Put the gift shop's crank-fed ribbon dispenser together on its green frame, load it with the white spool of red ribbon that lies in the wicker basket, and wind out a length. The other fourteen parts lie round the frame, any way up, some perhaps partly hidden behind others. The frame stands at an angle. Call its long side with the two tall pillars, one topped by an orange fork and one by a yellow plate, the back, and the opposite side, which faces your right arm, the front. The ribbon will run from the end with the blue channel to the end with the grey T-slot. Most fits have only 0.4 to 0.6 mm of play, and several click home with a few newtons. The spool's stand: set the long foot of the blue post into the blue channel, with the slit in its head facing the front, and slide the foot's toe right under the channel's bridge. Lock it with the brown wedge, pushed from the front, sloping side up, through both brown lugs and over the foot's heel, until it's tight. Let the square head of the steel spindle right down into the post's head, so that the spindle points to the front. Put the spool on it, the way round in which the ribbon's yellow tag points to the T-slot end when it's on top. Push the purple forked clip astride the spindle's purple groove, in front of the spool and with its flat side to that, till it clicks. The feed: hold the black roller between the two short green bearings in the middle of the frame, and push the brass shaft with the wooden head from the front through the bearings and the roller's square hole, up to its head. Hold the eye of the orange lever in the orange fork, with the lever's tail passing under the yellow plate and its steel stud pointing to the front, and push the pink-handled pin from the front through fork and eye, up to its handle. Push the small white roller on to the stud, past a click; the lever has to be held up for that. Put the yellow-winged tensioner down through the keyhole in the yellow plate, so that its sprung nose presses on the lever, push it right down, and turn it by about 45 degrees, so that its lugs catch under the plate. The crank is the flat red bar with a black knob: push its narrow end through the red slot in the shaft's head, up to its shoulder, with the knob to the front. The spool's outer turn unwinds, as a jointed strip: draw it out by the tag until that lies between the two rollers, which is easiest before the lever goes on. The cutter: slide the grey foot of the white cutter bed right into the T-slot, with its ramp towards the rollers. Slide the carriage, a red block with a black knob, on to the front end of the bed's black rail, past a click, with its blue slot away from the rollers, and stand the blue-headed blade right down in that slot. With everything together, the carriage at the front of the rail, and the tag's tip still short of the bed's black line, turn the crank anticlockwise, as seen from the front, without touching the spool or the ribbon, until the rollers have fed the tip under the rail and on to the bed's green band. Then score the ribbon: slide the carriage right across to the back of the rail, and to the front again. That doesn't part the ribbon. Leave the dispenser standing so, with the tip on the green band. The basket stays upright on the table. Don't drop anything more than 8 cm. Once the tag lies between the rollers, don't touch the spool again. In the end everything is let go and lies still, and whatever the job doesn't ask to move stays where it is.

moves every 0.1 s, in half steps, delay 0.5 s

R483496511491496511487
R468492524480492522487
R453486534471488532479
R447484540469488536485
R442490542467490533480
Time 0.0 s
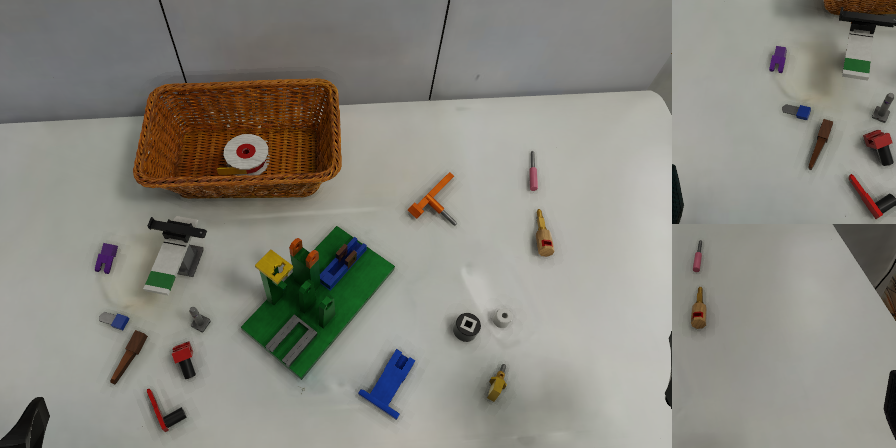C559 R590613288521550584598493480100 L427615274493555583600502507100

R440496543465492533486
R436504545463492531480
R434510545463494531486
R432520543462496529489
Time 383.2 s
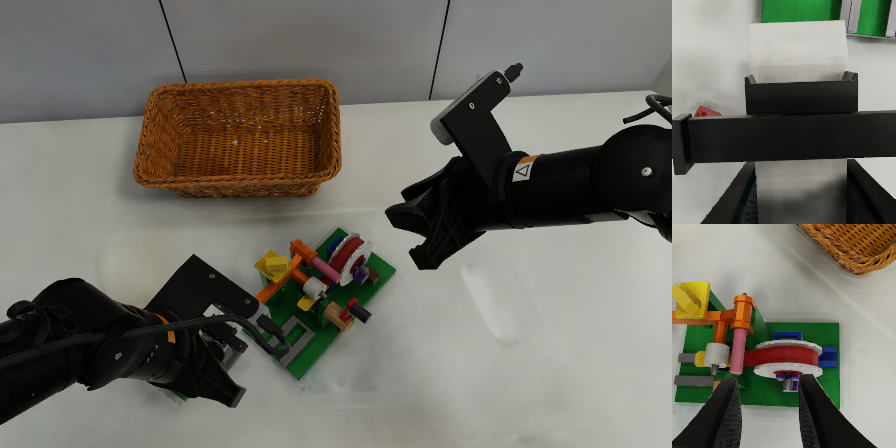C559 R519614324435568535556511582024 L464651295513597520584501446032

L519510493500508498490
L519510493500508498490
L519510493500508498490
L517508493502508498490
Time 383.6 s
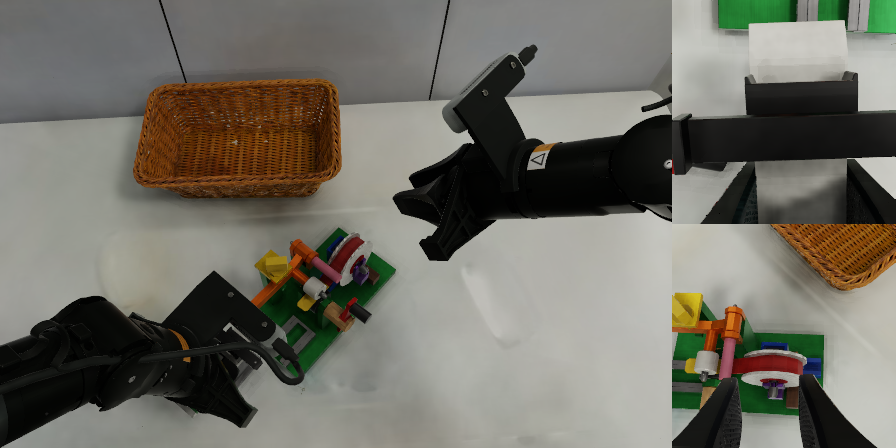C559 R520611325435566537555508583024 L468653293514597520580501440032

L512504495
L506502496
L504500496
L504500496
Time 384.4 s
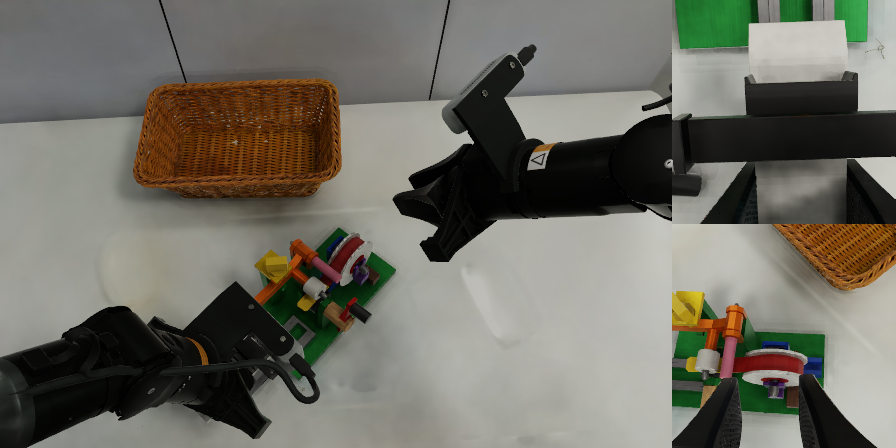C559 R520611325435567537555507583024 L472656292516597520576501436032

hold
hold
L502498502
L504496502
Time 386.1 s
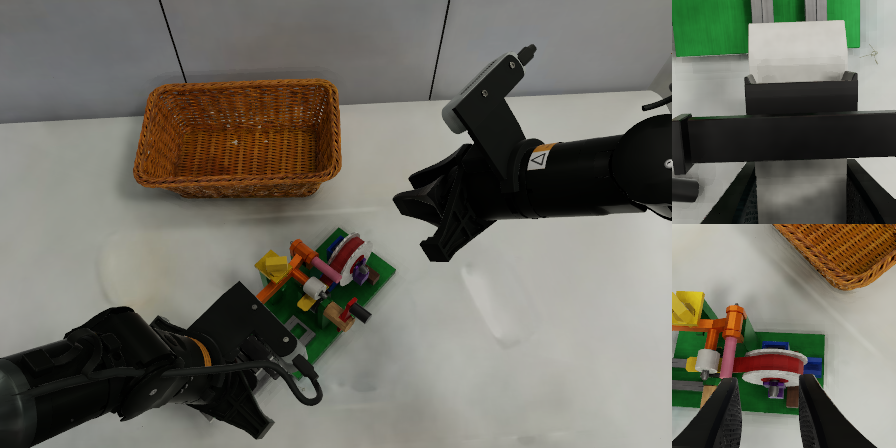C559 R520611325435567537555507583024 L473655292517596521576501435032

L504500506
L502500504
L502500504
L502500504
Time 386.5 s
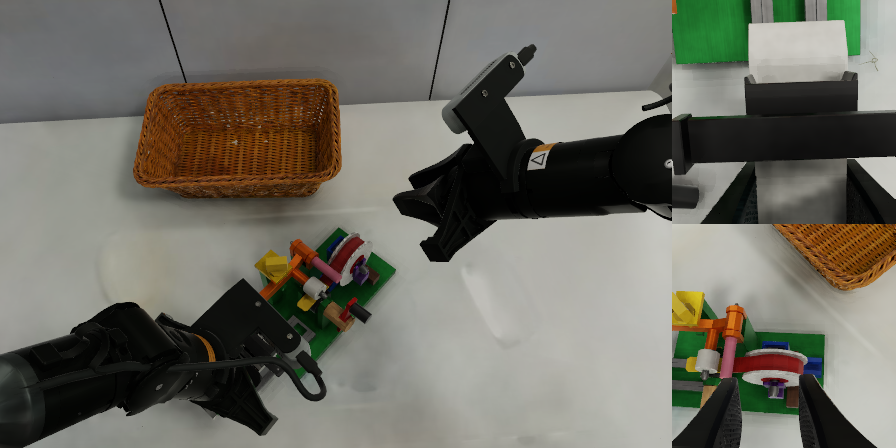C559 R520611325435567537555507583024 L474655293517596520576501435032

L502500504
L502500504
L502498504
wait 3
L504500506
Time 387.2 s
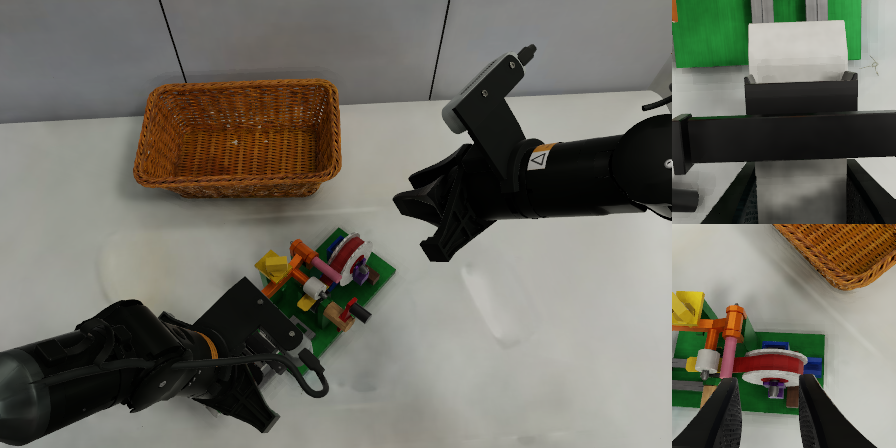C559 R520611325435567537555507583024 L474656294517597520576501435032

L507500511
L509500509
L509500509
L509500511
L507500511
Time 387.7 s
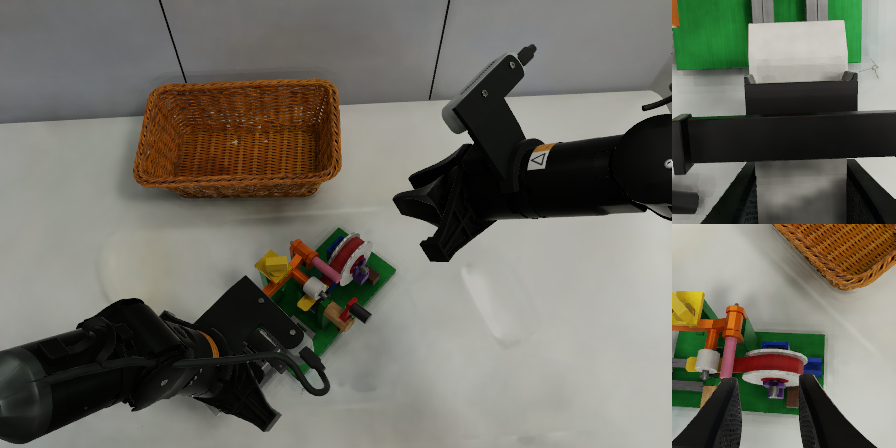C559 R520611325435567537555507583024 L475656294517597520576501435032

L509500511
L511500513
L509500511
L509500511
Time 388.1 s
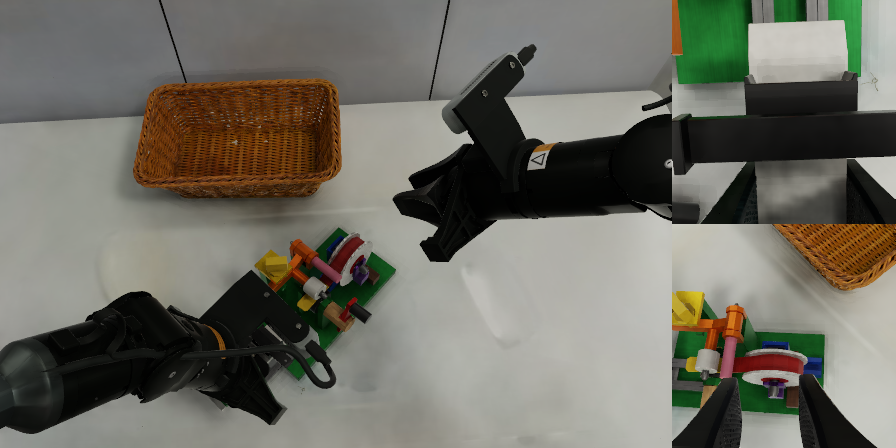C559 R520611325435567537555507583024 L476656296517596520576500435032

L509500511
L507500511
L509500511
L509500511
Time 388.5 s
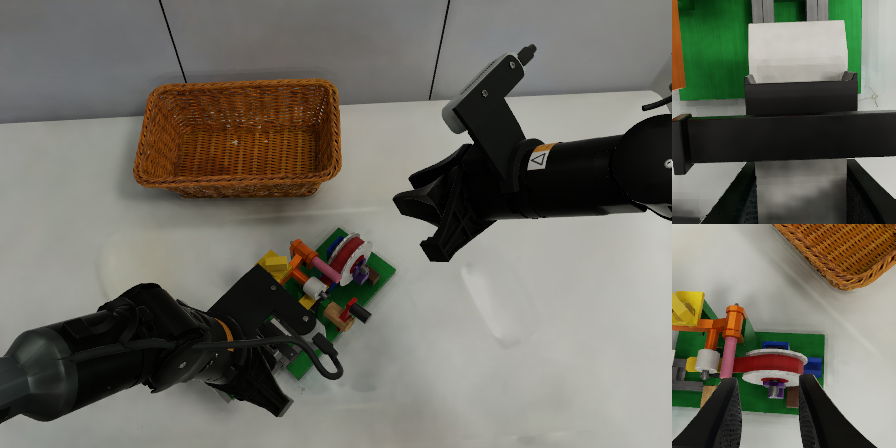C559 R520611325435567537555507583024 L478656297517596520576500435032

L507500509
L507500509
L507500509
L507500507
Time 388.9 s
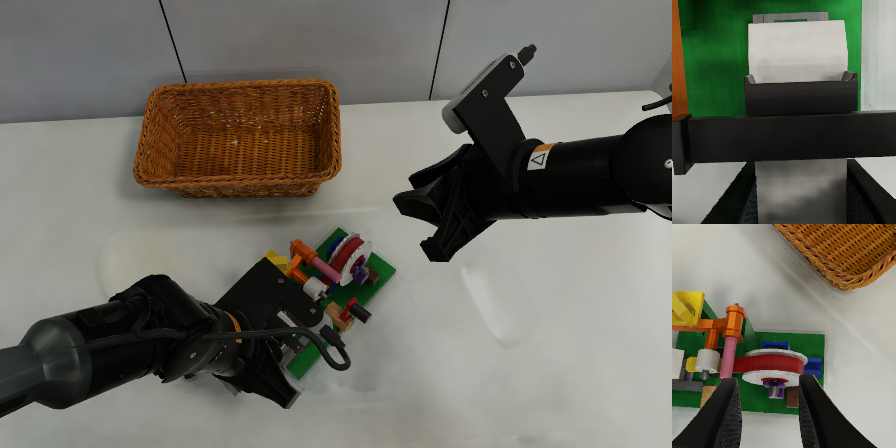C559 R520611325435567537555507583024 L479656299517596521576500436032

L507500509500500500490
L507500511
L507500509
L504500504
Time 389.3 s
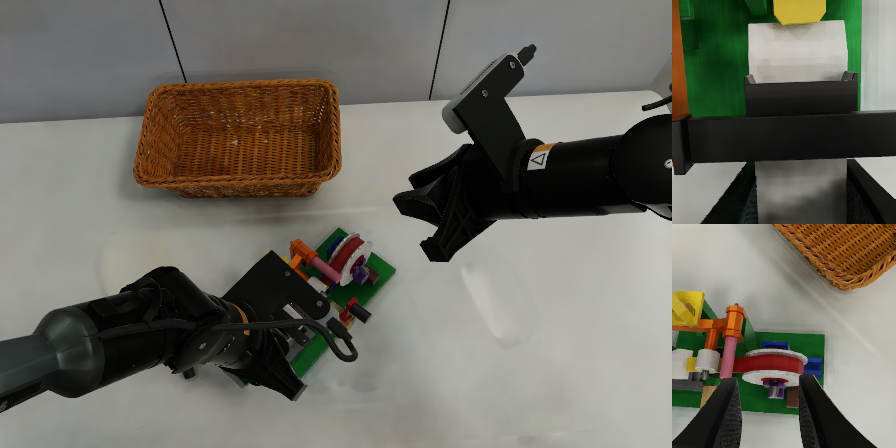C559 R520611325435567537555507583024 L481656301517596521576500436032

L502500502
hold
hold
hold
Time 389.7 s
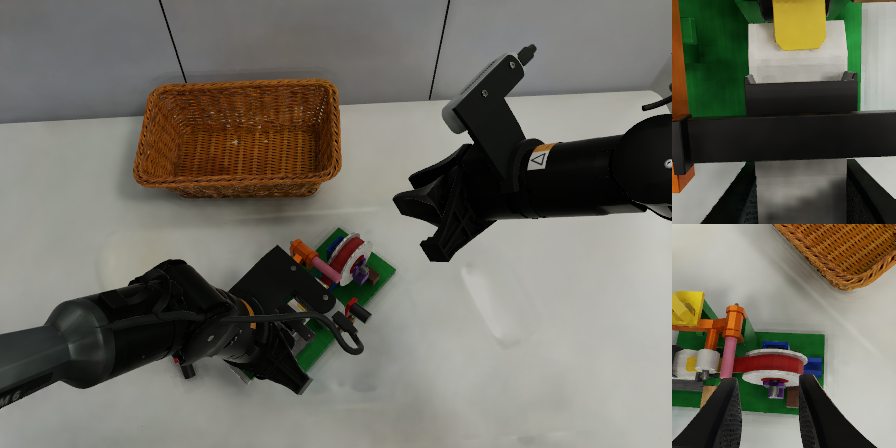C559 R520611325435567537555507583024 L482656303517596521577501436032

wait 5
L502500502502500500514
L502500502502500500509
L502500502502500500507
L494504496
L491504491
L493504491
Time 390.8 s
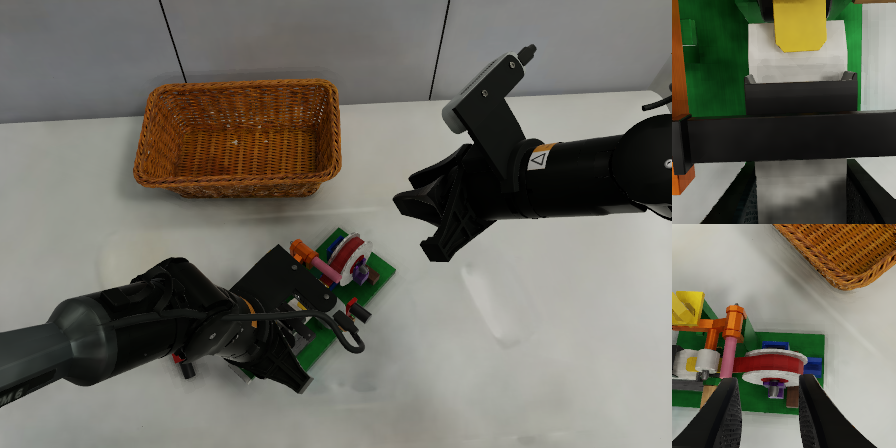C559 R520611325435567537555507583024 L482656303516596520577501436032

L489490487496500504500
L487476483496500504500
L485460483496498502500
L485448487498494500500
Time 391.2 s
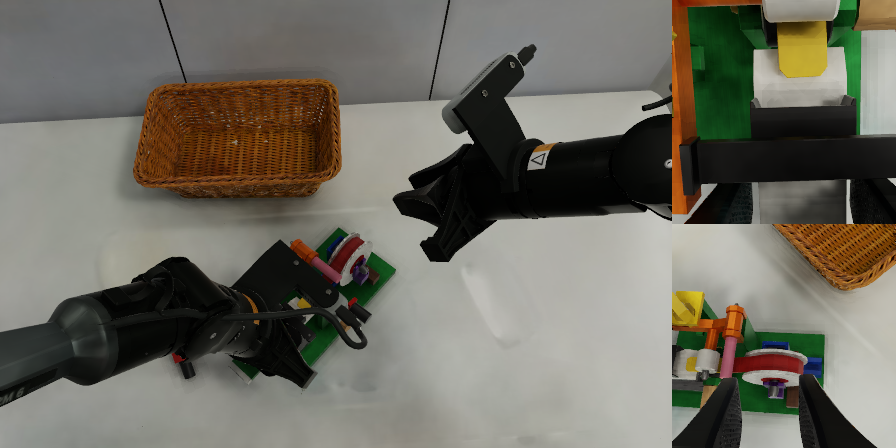C559 R520611325435567537555507583024 L483655304518596523577501436041

L475448492498480500500
L462454493498464500500
L454468496498454500500
L452480500500452500500
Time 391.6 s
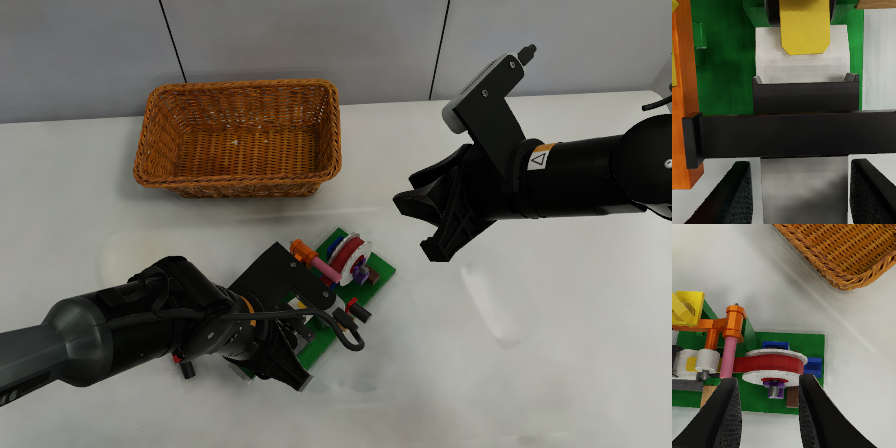C559 R520611325435567537555507583024 L482654303516596521577501436041

L452494502500452500495
L452506498500452500495
L450514496500452500500
L450516496500452500500
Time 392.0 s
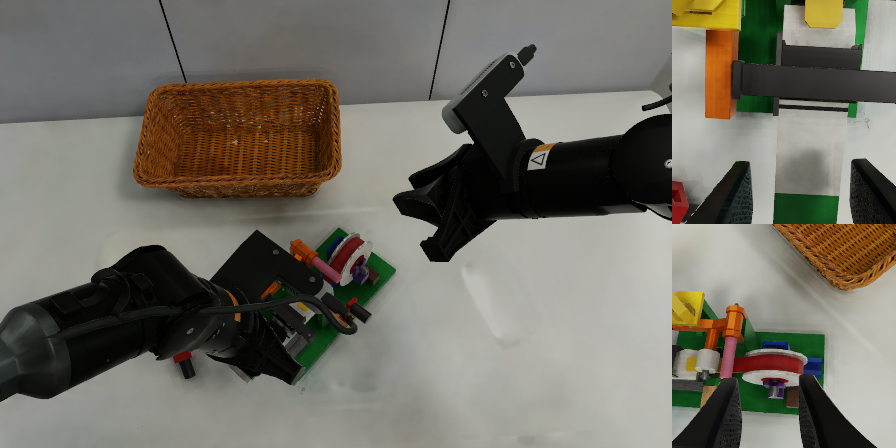C559 R520611325435567537555507583024 L478646301514596522584500446041

L452516498500452500500
L454516500500454500500
L454516502502454498500
L454520500502452498500
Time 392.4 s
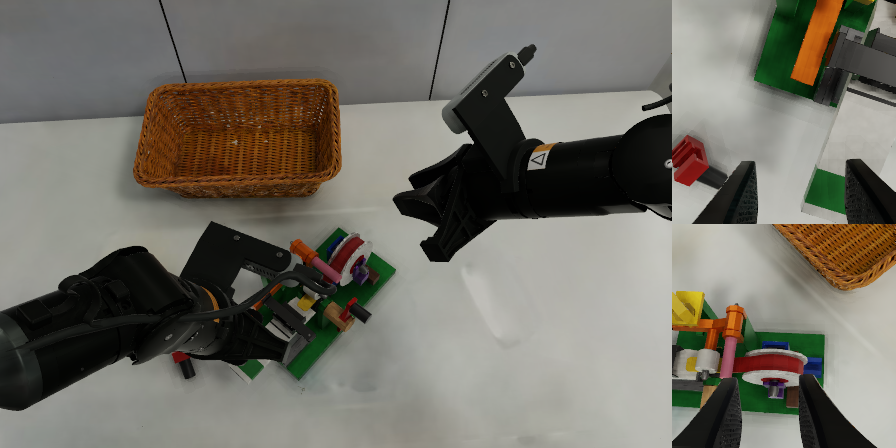C559 R520611325435567537555507583024 L471645302508596526595500470036

L456524500502452498500
L460526503502456498500
L472520502502470500500
L478524500500478500500
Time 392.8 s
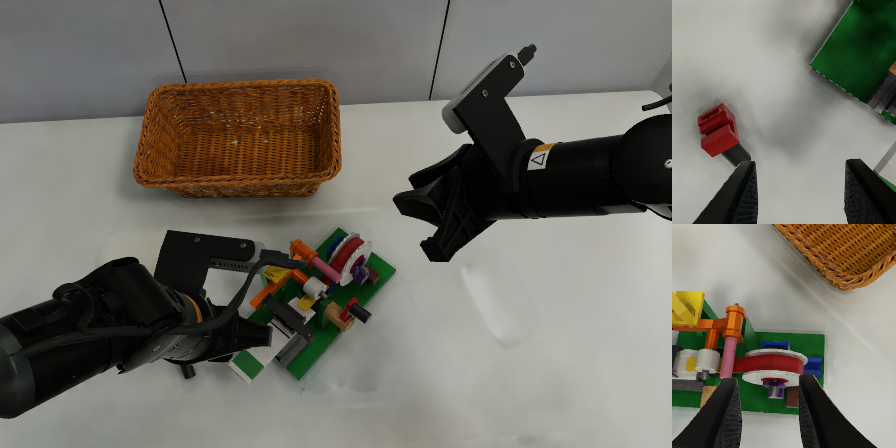C559 R520611325435567537555507583024 L464648302500596527600501496036

L482524499500482500500
L484526497500484500500
L484524497500488500500
L486522497500490500500
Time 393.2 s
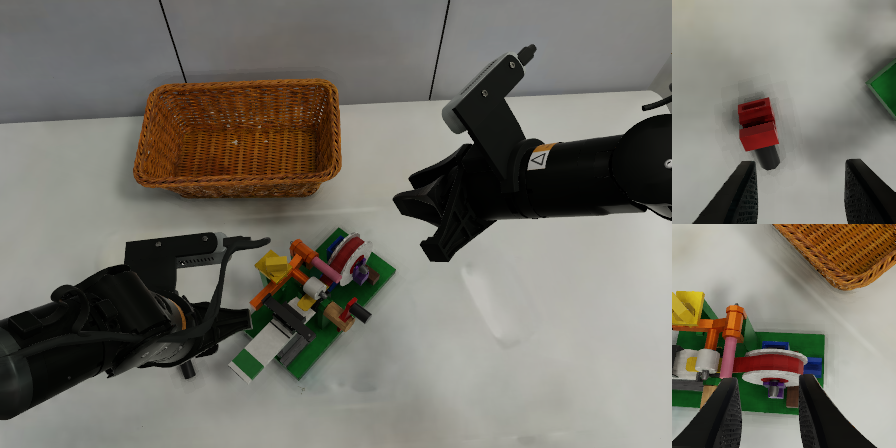C559 R520611325435567537555507583024 L457651302493596527597500522036

L486522497500490500500
L488520497498490500500
L488518497498490500500
L492514497
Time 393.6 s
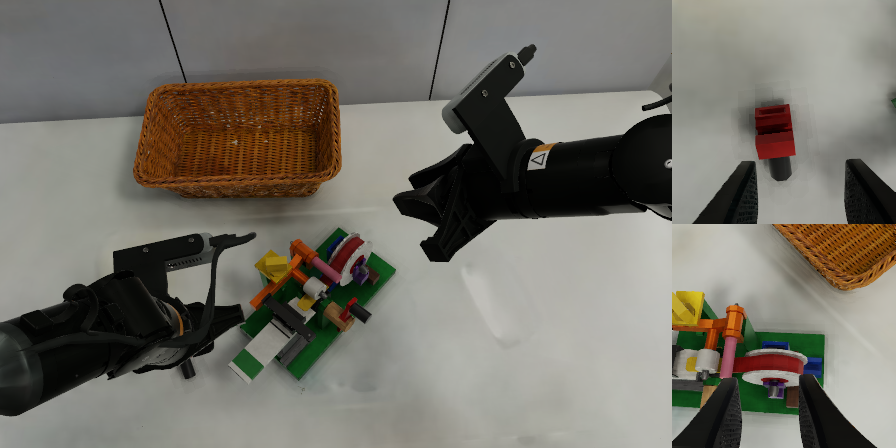C559 R520611325435567537555507583024 L455654302491596527595500532036

L492510495
L494506496
L494506496
L494506496
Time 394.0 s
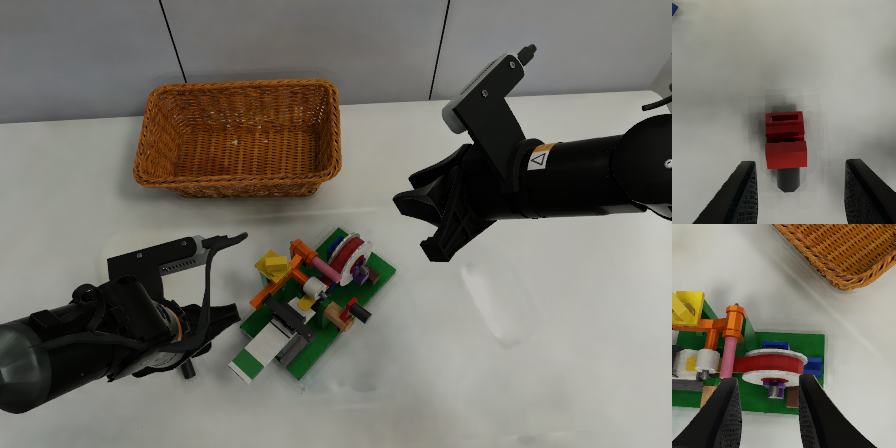C559 R520611325435567537555507583024 L453657303489596526593500538036

L496506496
L496504496
L498502496
hold
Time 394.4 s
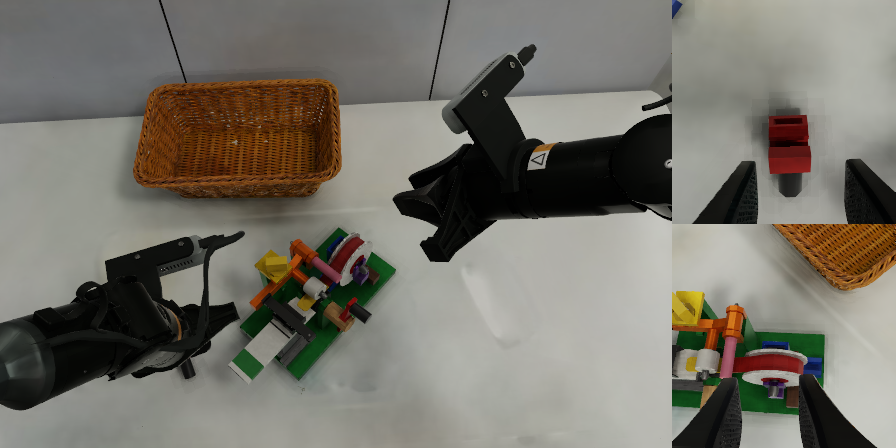C559 R520611325435567537555507583024 L453658303489596526592500540036

hold
hold
hold
L498518506
L497534512
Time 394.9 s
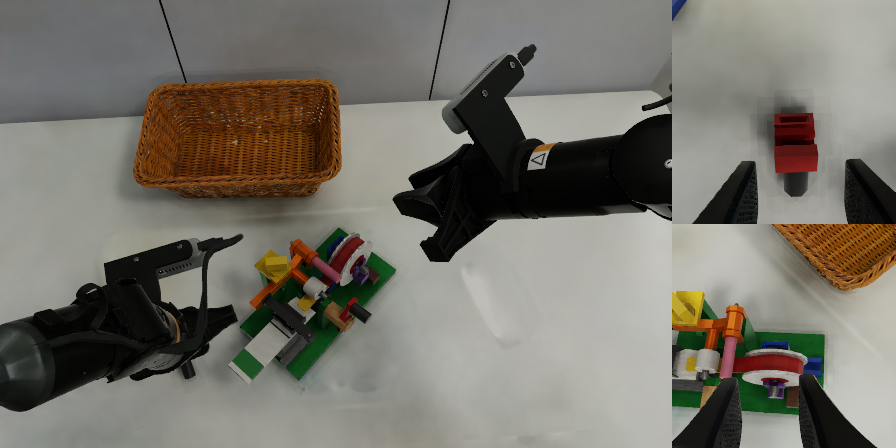C559 R520611325435567537555507583024 L452658302489596525592500540036

L497536512
L497532510
L497528510
L497526508
L497522508
L500514504
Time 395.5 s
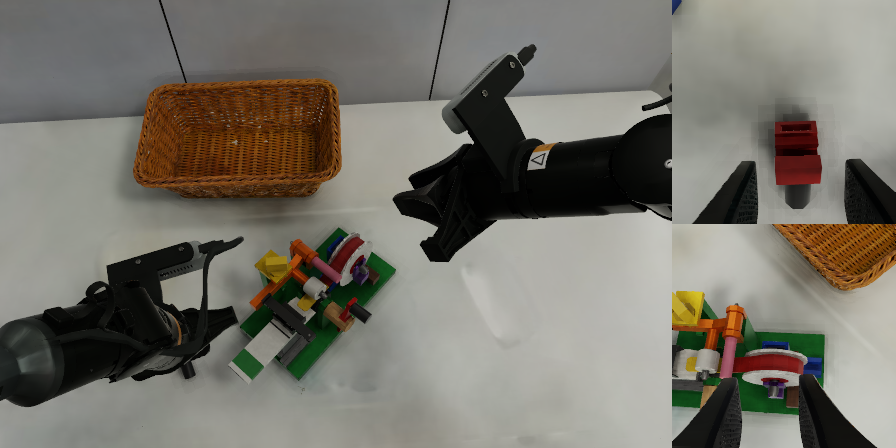C559 R520611325435567537555507583024 L452661303489596525592500540036

L498514504
L498516504
L498518504
L498516504
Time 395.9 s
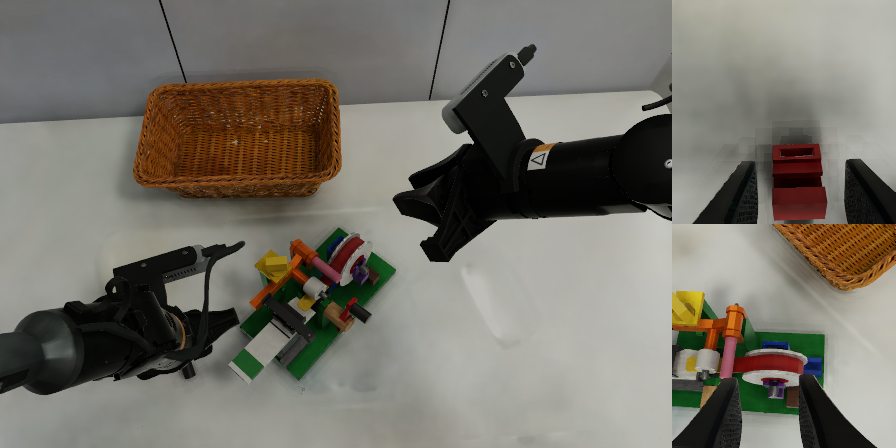C559 R520611325435567537555507583024 L451666304489596526592500540036

L498510502
L498506500
hold
hold
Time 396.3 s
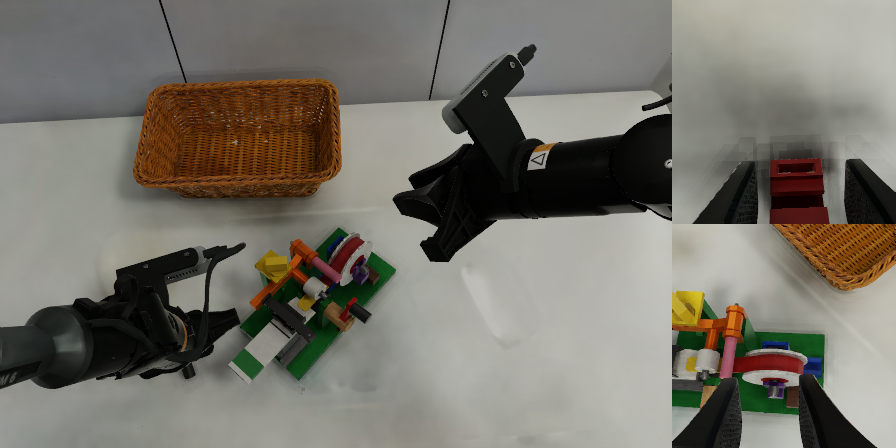C559 R520611325435567537555507583024 L451668305489596526592500540036

hold
hold
L498502498500500500464
L498502498500500500464
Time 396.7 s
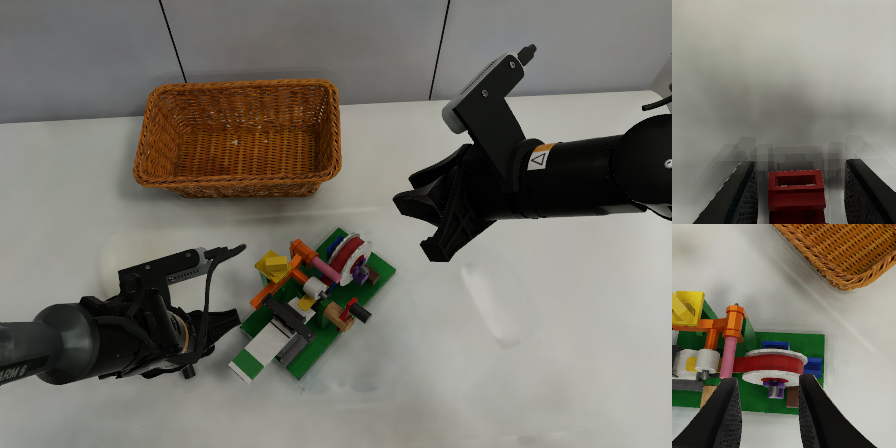C559 R520611325435567537555507583024 L451670306489596526592500540036

L500500500500500500478
L500500500500502500479
L500500500500502500479
R511512485494504500506 L502476502
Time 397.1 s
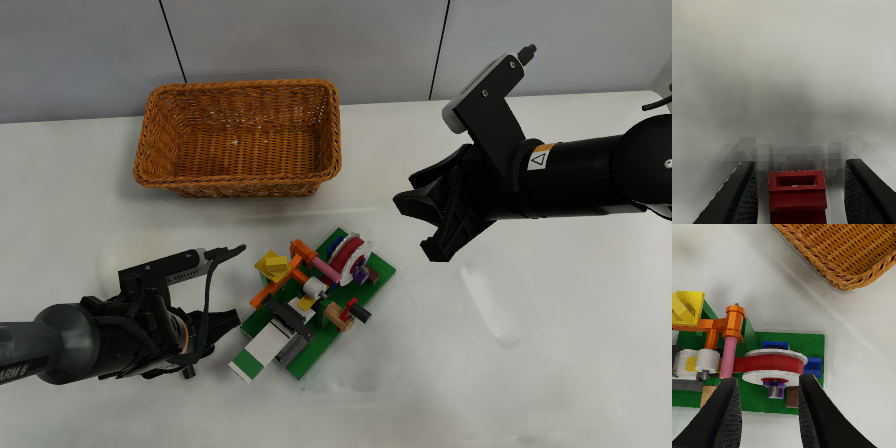C559 R520611325435567537555507583024 L451670306489596526592500540029

R524526470486506499506 L504452502
R540542455478508498509 L513430513502494498490
R549556446472510496506 L522418524502488498490
R546554448472510496500 L526422526502486496490
R544552447472512496500 L533420519498488494490
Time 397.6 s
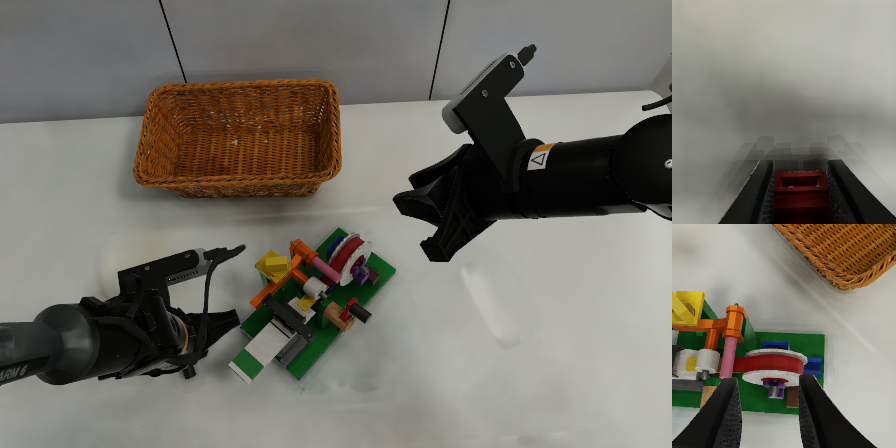C559 R520610325435566537555507584025 L451670306489596526592500539022

R546552448472512496500 L537416509497490492490
R547554446472512496500 L542412505495490490490
R535542461478508496500 L532434501497492490490
R531542458478508496500 L541440493495496488490
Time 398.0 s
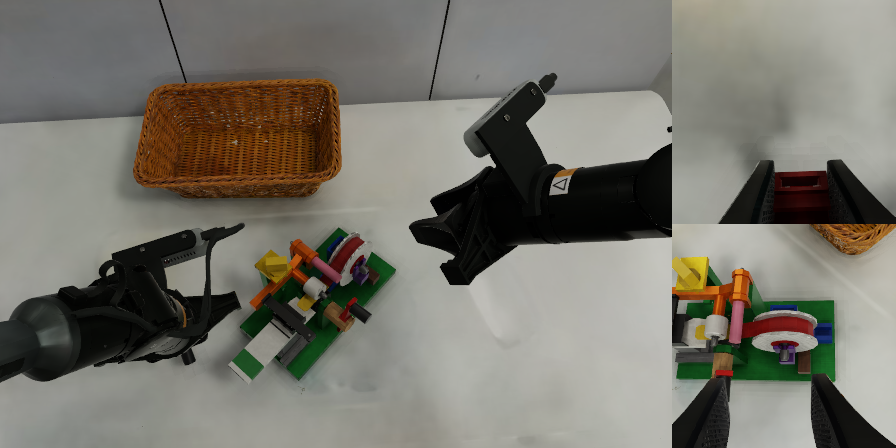C559 R525615318437570533558514580035 L452661308489596527591499542021

R536544453476508496500 L551438488491498483490
R541550443472510496500 L561426487489498481490
R530540454478508496500 L549444488491498483490
R530540452478508498500 L557456485491500481490
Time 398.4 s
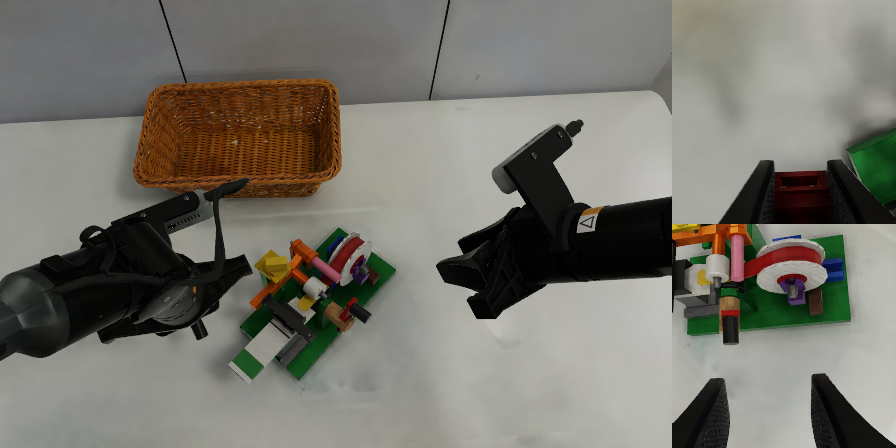C559 R532621311440575528563523575035 L458649311491596525587496548021

R534544449476510498500 L570462482488502477490
R541550443472510498500 L586460479486504473490
R528538452478506498500 L568470481490504479490
R515524469486502499500 L570486482487504481490
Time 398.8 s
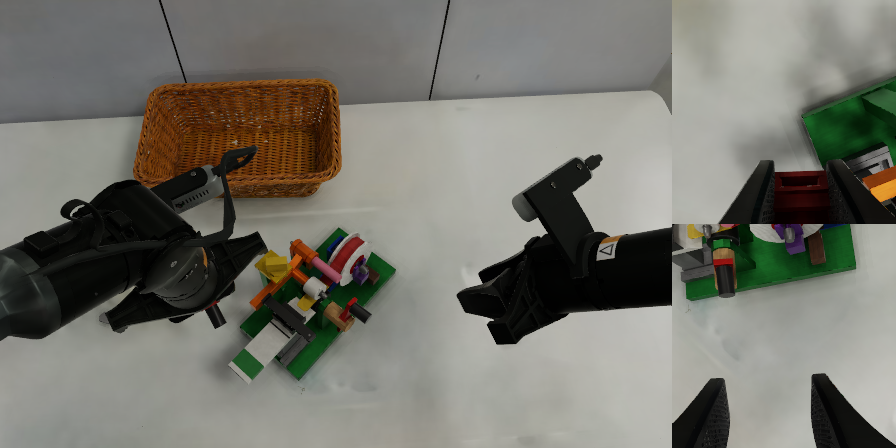C559 R538626304442579523566529569035 L465641311498598521586491551021

R505514484494500500500 L578496484486504479490
R503510490 L594498483484504475490
R501510490 L573496486490502479490
R501510490 L577496490492500477490
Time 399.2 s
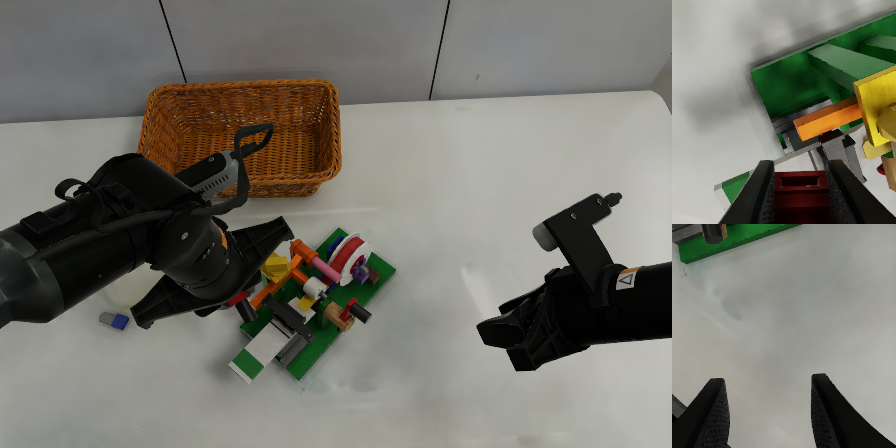C559 R543632298444581518571535561035 L475635309509598517584483552021

R501508492 L585500493490500475490
R500506494 L599504494488498471490
R500502498 L577498494492500477490
L579498494492498475490
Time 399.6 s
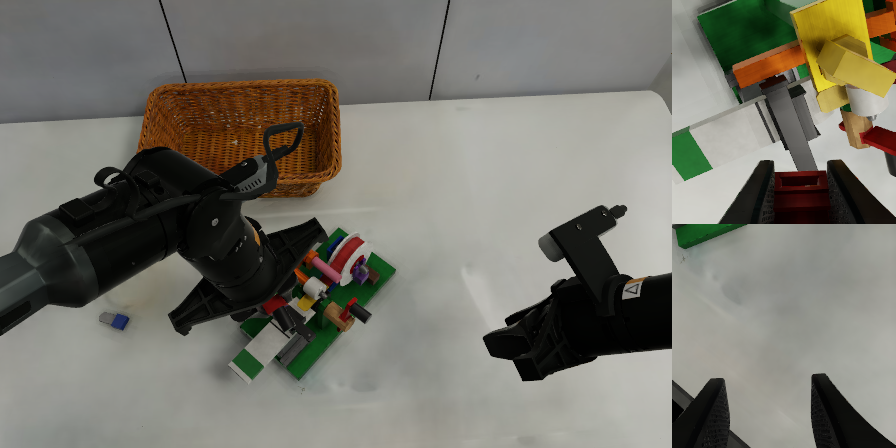C559 R544633296445582516571536560035 L485636307518598508583480553021

L587498493490496475490
L601502492488494471490
L577496494492496477490
L577496496492494477490
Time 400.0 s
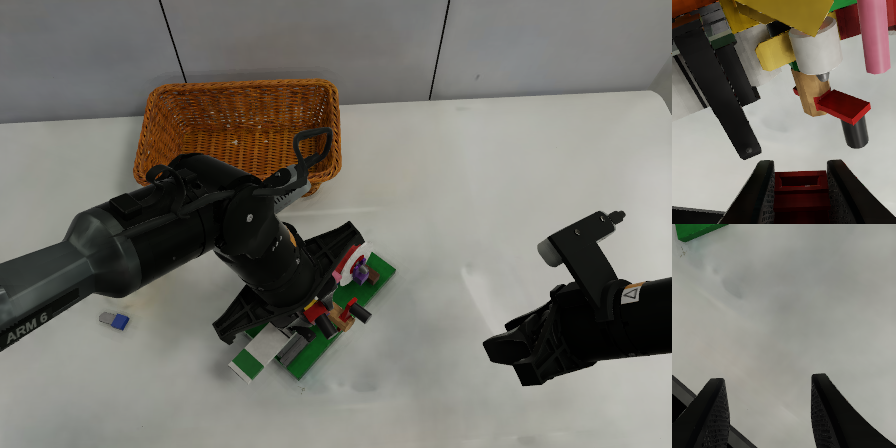C559 R544634295445582515571537560035 L497639305529596502579475556021

L585498495490492475490
L595500494488490473490
L577496494492492477490
L568494497493494481490
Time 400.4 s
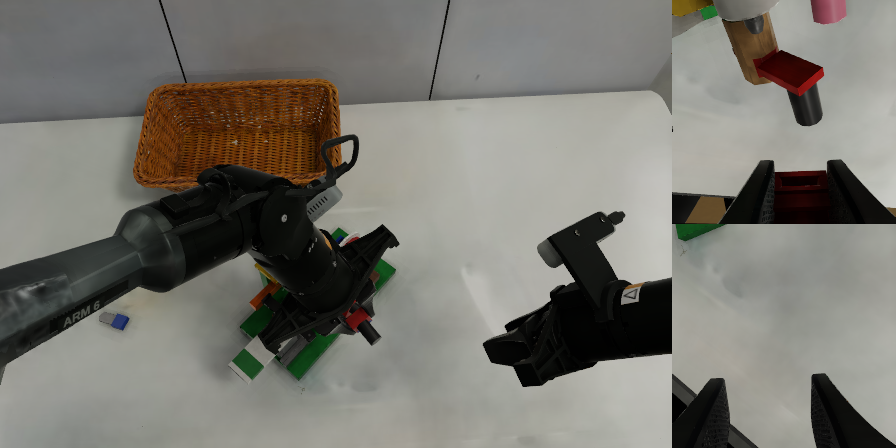C559 R544634295445582515571537560035 L508642304539592497574471560021

L560494499495494484490
L556494499495494484490
L550492498495494486490
L544490498495496486490
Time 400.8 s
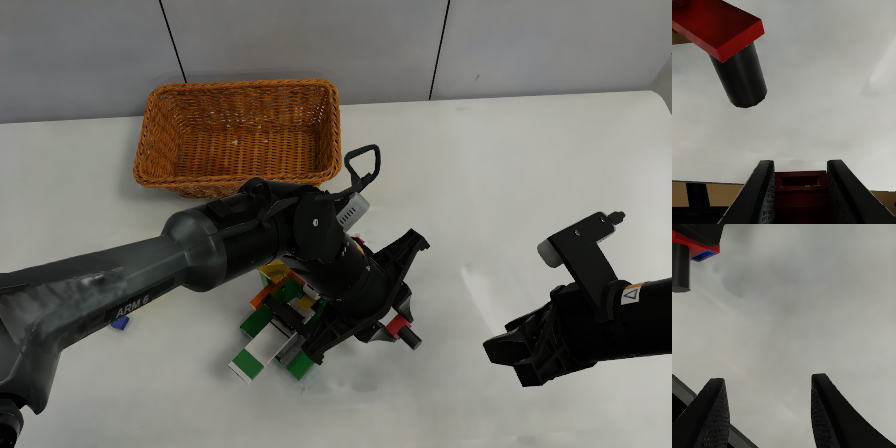C559 R544634295445582515571537560035 L519645303548588494568468566021

L540486499497496488490
L536486499499496488490
L534486499499498490490
L534486499499498490490
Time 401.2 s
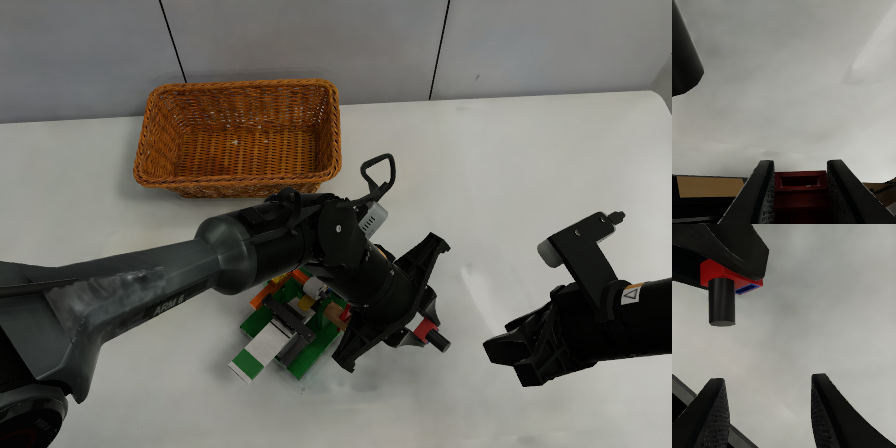C559 R544634295445582515571537560035 L526647302553584492563467571021

L532488499499498490490
L526486498501498492490
L522484500501500492490
L518482499500502494490
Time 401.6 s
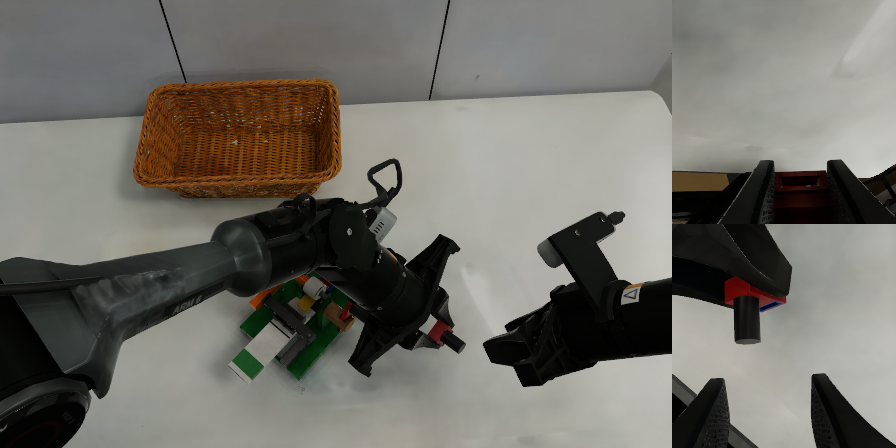C559 R544634295445582515571537560035 L530648302557582492559467573021

L516482499500502494490
L514482499500502494490
L512482497500502494490
L510486497
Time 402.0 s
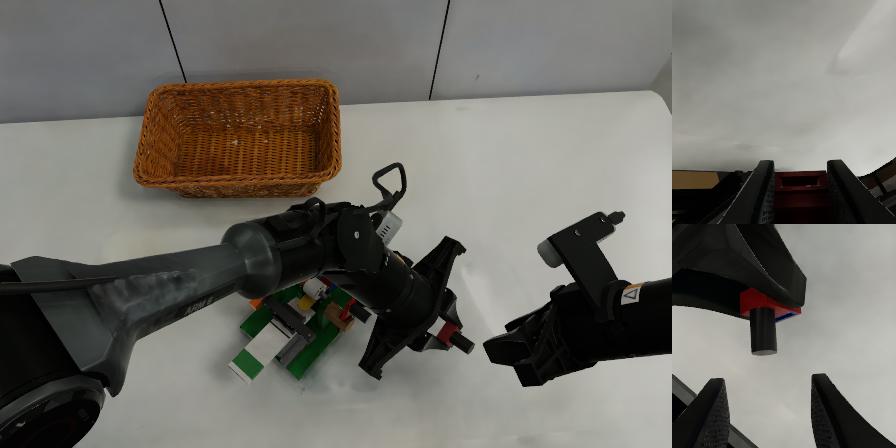C559 R544634295445582515571537560035 L533649302558581492557467575021

L508490497
L504492496
L502494496
hold
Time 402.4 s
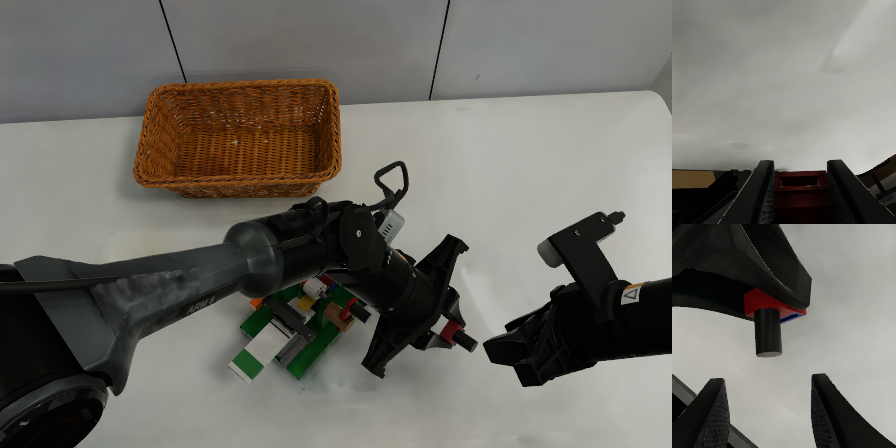C559 R544634295445582515571537560035 L534648303559580492557466575021

hold
hold
hold
R492514501
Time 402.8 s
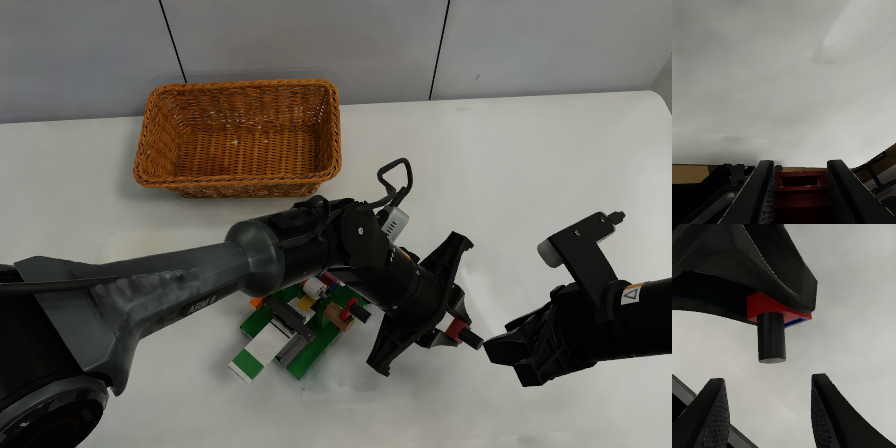C559 R544634295445582515571537560035 L535647303560579492556464575021

R486526503
R484526503498500498500
R484528505
R485524507
R488524505
R490518503
R490516503
